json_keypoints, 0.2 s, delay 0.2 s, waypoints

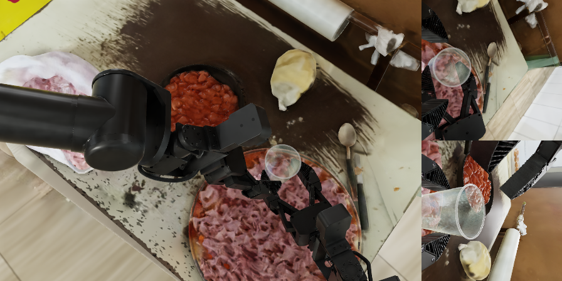R 512 76 86, 56 78 -27, 81 -59 0, 60. L 484 98 171, 49 -51 -71, -72 -70 0, 80. Camera 212 60 913, 32 19 -93, 52 -86 0
{"right": {"points": [444.0, -17.6, 117.6, 479.3, 99.5, 85.6, 544.0, 52.7, 85.4]}, "left": {"points": [424.7, 159.5, 255.7, 447.7, 63.5, 171.0, 519.7, 133.4, 170.8]}}

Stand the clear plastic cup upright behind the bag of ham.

{"right": {"points": [443.7, -17.9, 117.4, 480.3, 98.4, 85.2, 542.9, 52.9, 85.1]}, "left": {"points": [440.9, 148.4, 236.3, 464.1, 52.4, 151.6, 536.4, 122.4, 151.8]}}
